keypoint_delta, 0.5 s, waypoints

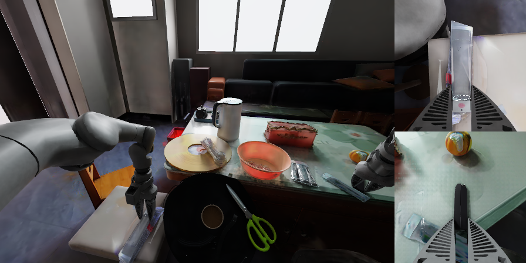R 688 511 492, 32 88 34, 73 0 -68, 27. L -233 674 468, -4 99 -16, -97 0 25, 41. Base. Camera 531, 0 45 89, 100 0 0

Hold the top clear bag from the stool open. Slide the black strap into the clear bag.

R478460517510489506475489549 L498449496541500489461499509 B499500499
